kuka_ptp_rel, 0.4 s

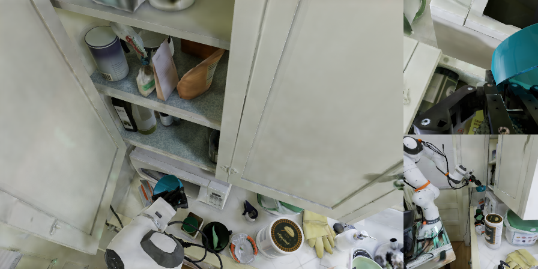R joints -33 -28 42 -146 -52 158 66, 548 46 391, 67 -45 -59, 31 89 -33, 6. Camera 245 9 1252, 51 -6 -85, -11 -99 1

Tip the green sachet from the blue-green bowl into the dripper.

PTP_REL {A1 -5.85, A2 19.31, A3 3.38, A4 16.50, A5 -2.52, A6 5.04, A7 10.67}
GRIP(0.0)
